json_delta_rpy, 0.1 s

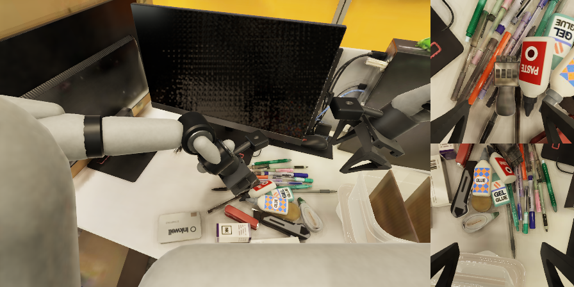R 363 -212 192, 5 43 -90, 99 -12 0, 78. L 395 -11 64, 23 -44 -87, -88 -47 1, 73. Base. Camera 61 60 538, 69 0 -72, 0 -100 0

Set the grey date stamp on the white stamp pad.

{"left": {"position": {"x": 0.7, "y": 0.0, "z": -1.3}, "grip": 0.69}}
